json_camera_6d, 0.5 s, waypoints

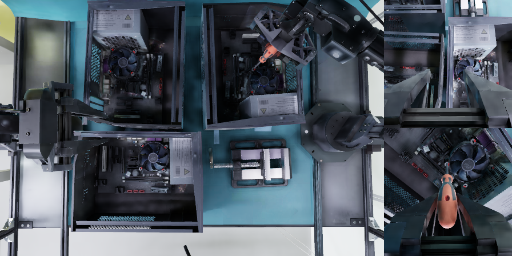R 200 -195 606, -3 5 100, 75 66 -1, 21. L -180 1 475, 70 3 72, 1 100 -5, 41. Camera 830, 2 -5 -100
{"right": {"position": [0.200, -0.195, 0.606], "rotation": [0.662, -0.748, 0.054, 0.749, 0.662, -0.009], "gripper": 0.021}, "left": {"position": [-0.180, 0.001, 0.475], "rotation": [0.717, -0.046, -0.696, 0.014, 0.999, -0.051], "gripper": 0.041}}

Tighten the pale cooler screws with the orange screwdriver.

{"right": {"position": [0.205, -0.194, 0.588], "rotation": [0.698, -0.714, 0.054, 0.715, 0.698, -0.018], "gripper": 0.000}, "left": {"position": [-0.180, 0.001, 0.475], "rotation": [0.718, -0.045, -0.695, 0.015, 0.999, -0.050], "gripper": 0.042}}
